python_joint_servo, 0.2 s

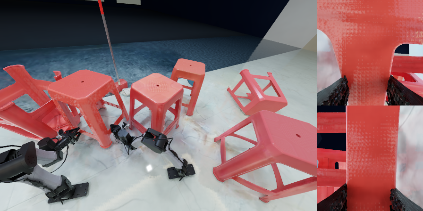R joints 58 133 75 53 18 92, 369 136 128, 77 64 -7, -5 -5 -100, 45. L joints 26 99 22 65 57 -79, 365 378 130, 84 -53 -10, 9 -5 99, 46. Camera -135 -100 879, 68 -17 -72, -17 -98 8
right.servo_j([1.019, 2.323, 1.316, 0.932, 0.316, 1.602])
right.gripper.move(0.045)
left.servo_j([0.451, 1.732, 0.384, 1.142, 0.993, -1.387])
left.gripper.move(0.046)

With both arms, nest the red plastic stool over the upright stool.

right.servo_j([1.006, 2.100, 1.296, 0.901, 0.257, 1.500])
right.gripper.move(0.000)
left.servo_j([0.409, 1.321, 0.331, 1.129, 0.898, -1.512])
left.gripper.move(0.000)
